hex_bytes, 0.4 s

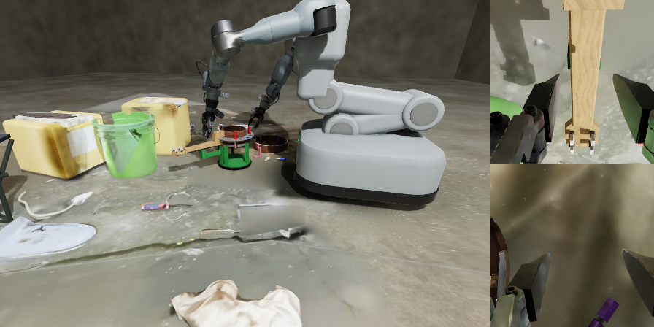R 47 490 1795, -50 86 -6, -62 -31 72, 61. L -209 395 1281, -21 97 -15, 58 0 -81, 42. Camera 603, 0 40 92, 100 0 0

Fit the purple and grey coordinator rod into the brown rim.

3CB86481A7847D6E0268B7FC7FE804800800800922
